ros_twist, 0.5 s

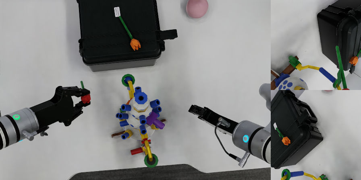R 311 -130 198, 47 45 -76, -34 -70 -63, 32. L 356 139 220, 45 -70 -56, 75 -6 66, 23. Camera 160 27 977, 27 -1 -96, -5 -100 0

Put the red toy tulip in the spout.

right_twist: {linear: {x: 0.124, y: 0.055, z: 0.004}, angular: {x: -0.61, y: -0.31, z: 0.65}}
right_gripper: {position: 0.036}
left_twist: {linear: {x: -0.117, y: -0.019, z: 0.020}, angular: {x: -0.81, y: 0.25, z: 0.43}}
left_gripper: {position: 0.000}
